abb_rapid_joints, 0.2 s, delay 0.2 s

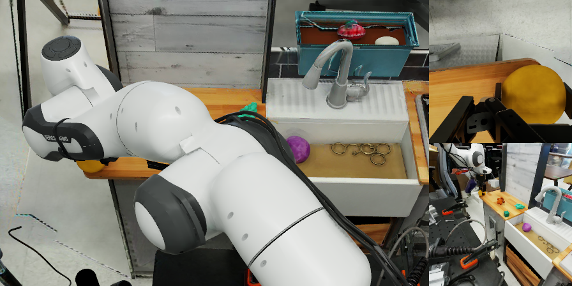R joints 40 82 2 -49 -3 130 46, 569 503 21, -1 -1 -100, 6 100 -1, 64. Camera -206 181 1232, 57 4 -82, 8 -100 0
MoveAbsJ [40.4,81.8,1.7,-48.7,-3.1,129.6,45.7], vmax, fine, tool0;
g_MoveTo 63.7;

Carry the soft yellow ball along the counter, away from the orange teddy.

MoveAbsJ [40.6,82.5,1.3,-47.1,-3.4,129.4,46.0], vmax, fine, tool0;
g_MoveTo 23.9;
